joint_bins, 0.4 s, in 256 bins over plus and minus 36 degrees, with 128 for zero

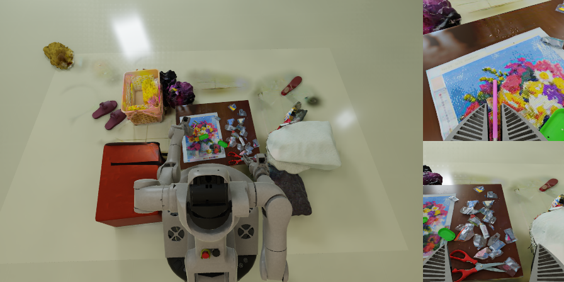R joints -108 0 9 -156 3 -45 5, 351 -278 236, 79 -2 -61, -1 -100 2, 119. L joints 28 -7 -2 -62 28 46 -26, 663 121 49, 54 -21 -82, -35 -94 2, 17. Camera -189 -2 1484, 46 -1 -89, -4 -100 0

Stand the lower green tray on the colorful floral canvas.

128 128 128 128 128 128 128 254 166 144 107 66 131 132 91 39
